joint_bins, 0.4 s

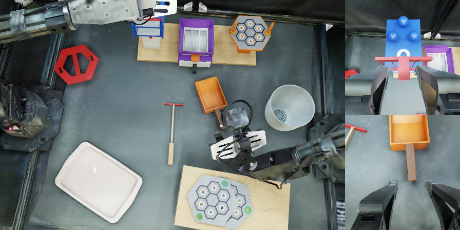R joints 21 11 36 -54 55 128, 14 -120 36, 61 26 -75, 38 -93 -1, 38. L joints 13 1 -11 39 91 -77, 217 128 318, 63 4 -77, 6 -100 -1, 34. Camera -225 24 916, 29 2 -96, 10 -99 1

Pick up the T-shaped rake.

129 128 130 125 128 132 150 128 128 128 128 128 128 137
